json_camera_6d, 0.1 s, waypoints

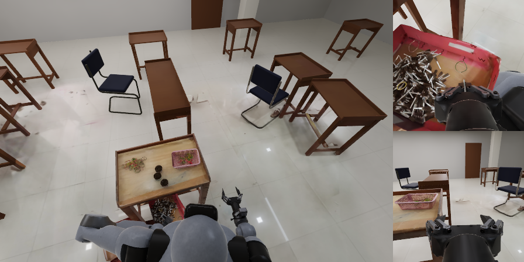R 221 386 1149, -13 -54 83, 99 -8 10, 90. L -153 693 1255, 27 34 90, 78 47 -42, 4. Camera 1427, 1 -66 -75
{"right": {"position": [0.221, 0.386, 1.149], "rotation": [-0.016, -0.840, -0.543, 0.992, -0.082, 0.097], "gripper": 0.090}, "left": {"position": [-0.153, 0.693, 1.255], "rotation": [0.569, -0.812, 0.135, 0.776, 0.475, -0.415], "gripper": 0.004}}

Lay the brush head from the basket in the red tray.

{"right": {"position": [0.221, 0.386, 1.149], "rotation": [-0.016, -0.840, -0.543, 0.992, -0.082, 0.097], "gripper": 0.090}, "left": {"position": [-0.152, 0.696, 1.261], "rotation": [0.568, -0.812, 0.131, 0.776, 0.476, -0.415], "gripper": 0.000}}
